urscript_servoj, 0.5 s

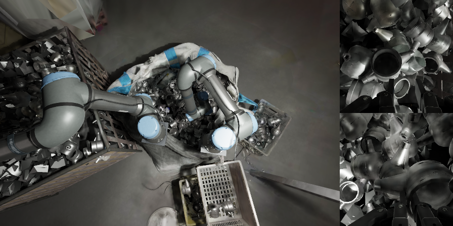R joints -52 -175 -120 50 105 16, 392 28 364, 15 44 -88, 44 -83 -34, 9. L joints 27 -119 -62 -96 69 79, -109 898 985, 36 7 -93, 60 -78 18, 30. Camera -109 -5 1696, 25 12 -96, 16 -98 -8
servoj([-0.9030, -3.0619, -2.1005, 0.8683, 1.8268, 0.2868]) # right
rq_move(228) # right
servoj([0.4784, -2.0799, -1.0778, -1.6677, 1.2080, 1.3733]) # left
rq_move(168) # left

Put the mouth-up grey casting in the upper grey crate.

servoj([-0.8561, -3.0113, -2.1632, 0.9126, 1.8630, 0.3184]) # right
rq_move(254) # right
rq_move(169) # left
